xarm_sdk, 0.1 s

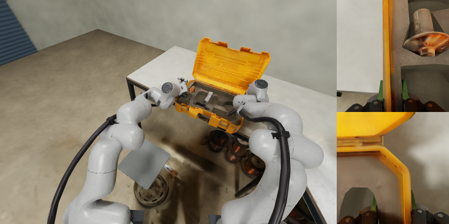R 753 -512 1127, 40 -18 -90, -44 -90 -2, 41. L 841 -36 1135, 64 -31 -70, -45 -89 -2, 24. Camera -82 38 1938, 67 2 -74, 5 -100 2
right.set_servo_cartesian([753.3, -511.9, 1126.8, -178.9, -25.6, -26.6])
right.set_gripper_position(384)
left.set_servo_cartesian([840.9, -36.3, 1134.9, -178.4, -45.6, -28.1])
left.set_gripper_position(224)

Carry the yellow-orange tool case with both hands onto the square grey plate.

right.set_servo_cartesian([715.0, -476.6, 1134.1, -179.7, -24.7, -29.6])
right.set_gripper_position(12)
left.set_servo_cartesian([824.5, -5.5, 1137.1, -180.2, -44.8, -29.7])
left.set_gripper_position(4)
